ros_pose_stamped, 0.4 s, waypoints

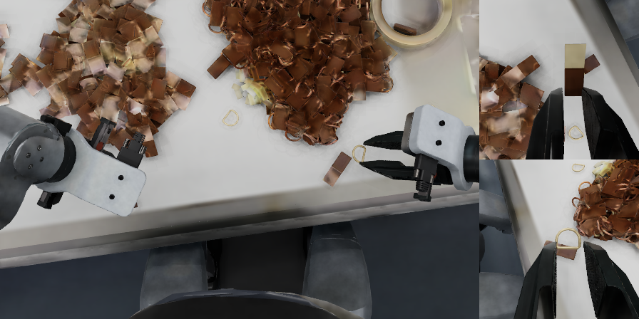R 187 -136 68, 11 82 -56, 95 -24 -17, 20. L 166 160 69, -10 -26 -96, -91 42 -2, 13. Camera 133 -6 715, 8 3 -100, -1 -100 -3
right_pose: {position: {x: 0.1874, y: -0.1362, z: 0.0676}, orientation: {x: -0.722, y: -0.510, z: -0.317, w: 0.343}}
right_gripper: {position: 0.0196}
left_pose: {position: {x: 0.1662, y: 0.1595, z: 0.0695}, orientation: {x: 0.533, y: -0.834, z: 0.086, w: 0.113}}
left_gripper: {position: 0.0132}

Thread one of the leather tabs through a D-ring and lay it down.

right_pose: {position: {x: 0.1884, y: -0.1182, z: 0.0754}, orientation: {x: -0.676, y: -0.522, z: -0.341, w: 0.392}}
right_gripper: {position: 0.0000}
left_pose: {position: {x: 0.1716, y: 0.1331, z: 0.0761}, orientation: {x: 0.570, y: -0.807, z: 0.095, w: 0.119}}
left_gripper: {position: 0.0000}
